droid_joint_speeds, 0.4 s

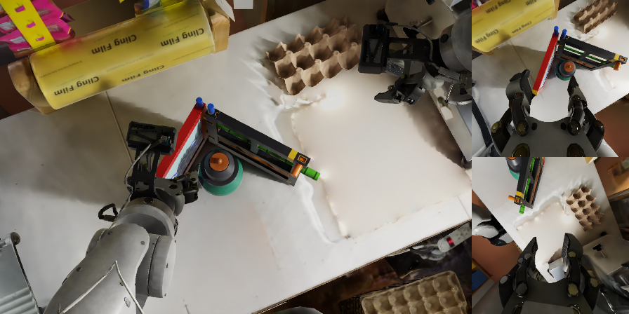R joints 78 -36 -62 -78 40 -50 75, 452 -366 286, 27 39 -88, 84 -54 1, 49. L joints 102 80 -125 -113 -74 10 -8, 467 4 236, 62 -37 -69, -51 -86 0, 68. Camera 200 2 1063, 28 -12 -95, -39 -92 0

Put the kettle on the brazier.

[0.00, 0.00, 0.00, 0.00, 0.00, 0.00, 0.00, 0.59, -0.08, -0.12, 0.11, -0.10, 0.05, -0.02, 0.00, 0.43]
